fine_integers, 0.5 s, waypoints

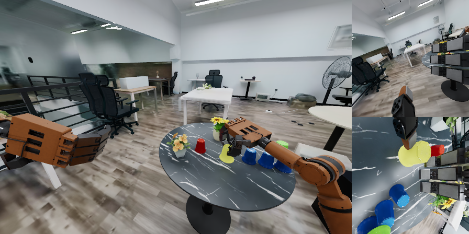R 592 -278 112, 0 0 -100, -87 50 0, 40, tips -133 -51 133, -152 -109 128, -115 -126 128, -93 -152 115. L 492 404 242, 94 27 -19, 32 -90 29, 87, tips -133 50 136, -179 148 125, -153 175 125, -127 201 113. Base. Camera 75 0 515, 92 1 -38, 1 -100 -1
59213,-27785,11238,15739,-27187,13,4050,-13277,-5147,13263,-15215,-10888,12795,-11514,-12598,12763,-9304,-15160,11514,49164,40407,24233,23169,6894,19849,8661,-13305,4975,13620,-17919,14766,12539,-15316,17533,12506,-12737,20079,11257,0,0,0

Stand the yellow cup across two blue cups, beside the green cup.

59250,-27734,13368,15759,-27209,39,3910,-13282,-5149,13260,-15239,-10914,12826,-11457,-12550,12759,-9265,-15125,11511,49172,40407,24240,23173,6898,19841,8627,-13293,4941,13647,-17973,14811,12515,-15352,17565,12491,-12751,20093,11253,-1,0,-3
